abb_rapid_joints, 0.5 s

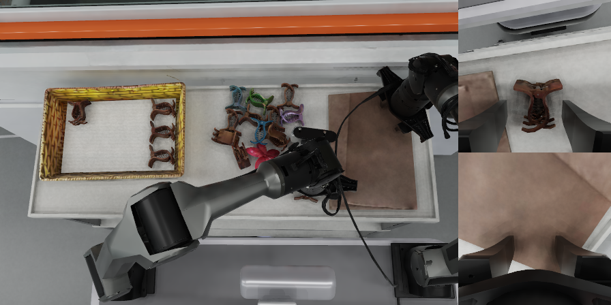R joints 5 103 -57 2 48 67, 310 -270 -60, 4 2 -100, 90 44 4, 51. L joints -66 120 -89 -2 64 -55, 160 -84 -47, 1 -2 -100, 19 98 -2, 58. Camera 3 0 846, 25 8 -96, -2 -100 -9
T_ROB_R: MoveAbsJ [4.9,103.0,-57.3,1.8,48.5,66.9], vmax, fine, tool0;
T_ROB_R: g_MoveTo 50.9;
T_ROB_L: MoveAbsJ [-66.0,119.6,-89.1,-1.5,63.5,-55.3], vmax, fine, tool0;
T_ROB_L: g_MoveTo 58.0;

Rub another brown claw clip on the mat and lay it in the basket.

T_ROB_R: MoveAbsJ [4.9,102.8,-56.5,1.4,50.0,65.6], vmax, fine, tool0;
T_ROB_R: g_MoveTo 49.8;
T_ROB_L: MoveAbsJ [-66.0,120.3,-88.8,-1.5,63.7,-55.7], vmax, fine, tool0;
T_ROB_L: g_MoveTo 0.0;
